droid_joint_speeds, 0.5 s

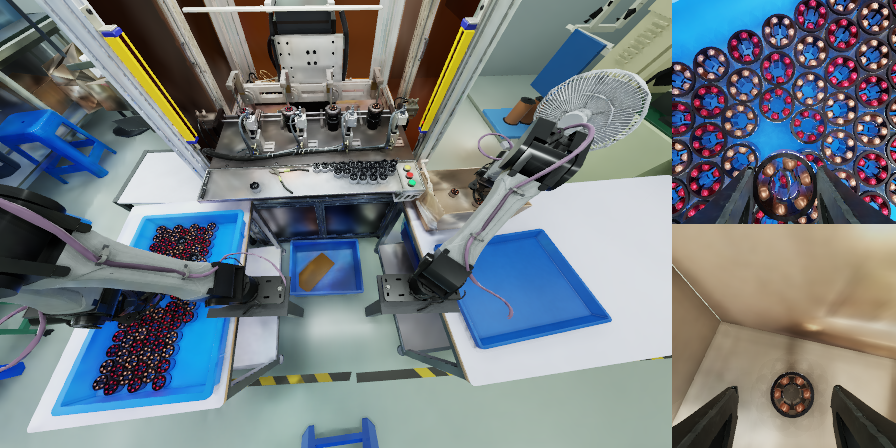R joints -42 142 82 9 16 18, 381 -632 -55, 27 -61 -75, -91 -41 1, 52. L joints 98 106 32 9 15 28, -3 552 -27, 20 45 -87, 92 -39 1, 34. Camera -87 0 565, 47 -1 -88, -2 -100 1

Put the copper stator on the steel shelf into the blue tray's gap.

[0.00, 0.00, 0.00, 0.00, 0.00, 0.00, 0.43, 0.01, 0.33, -0.01, 0.34, 0.01, 0.01, 0.69]
